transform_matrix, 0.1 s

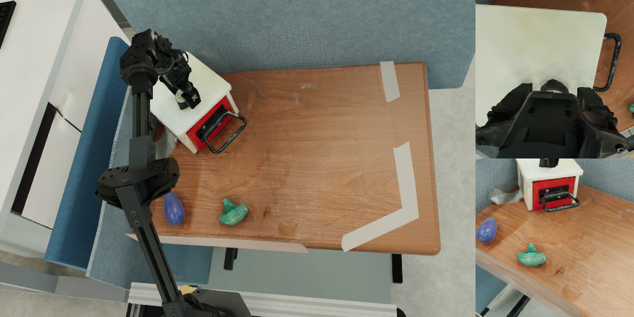R 425 105 121, -1 0 -100, -55 -83 1, 49. Camera 15 -248 765, 38 30 -87, 17 -95 -25
matrix: 0.834 -0.551 -0.013 0.425 -0.551 -0.835 0.002 0.105 -0.012 0.005 -1.000 0.121; gripper: 0.049

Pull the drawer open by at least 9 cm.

matrix: 0.834 -0.551 -0.014 0.425 -0.551 -0.834 0.002 0.105 -0.012 0.006 -1.000 0.125; gripper: 0.050
